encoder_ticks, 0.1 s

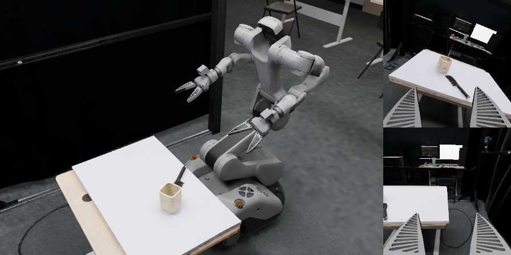R joints -143 3 9 -167 5 -24 6, 214 -261 244, 94 0 -35, 0 -100 1, 119. L joints 142 -18 -9 -166 -17 30 -12, 208 258 231, 93 0 -37, 13 -94 33, 119. Base. Camera 1169 1362 1309, -44 -70 -56, -85 53 0
422,2085,2152,151,2107,1771,2116,119,3661,1840,1948,155,1854,2388,1915,119,0,0,2048

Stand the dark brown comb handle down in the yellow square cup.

422,2085,2152,151,2107,1771,2116,119,3661,1840,1948,155,1854,2388,1916,119,10,0,2048
